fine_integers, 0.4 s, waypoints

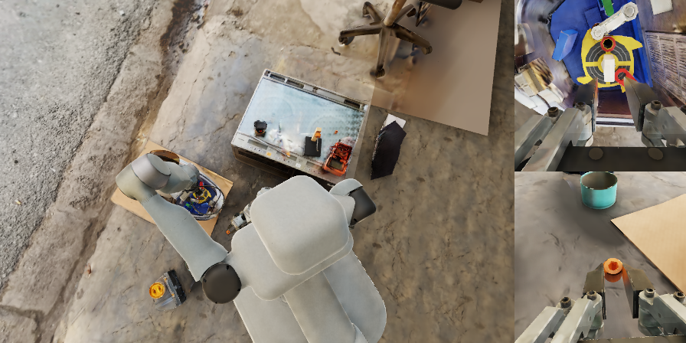R 166 181 78, -10 81 -57, 98 17 6, 18. L 404 211 168, 0 0 -100, 96 29 0, 26. Camera 23 89 1531, 23 -13 -96, -49 -87 0
16560,18123,7764,-14694,-17891,-8260,1752,40408,21134,16763,-18669,-25252,-27,2555

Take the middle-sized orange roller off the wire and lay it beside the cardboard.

16320,20441,4423,-14718,-17894,-8102,1358,40395,21165,16773,-18677,-25231,-51,2620
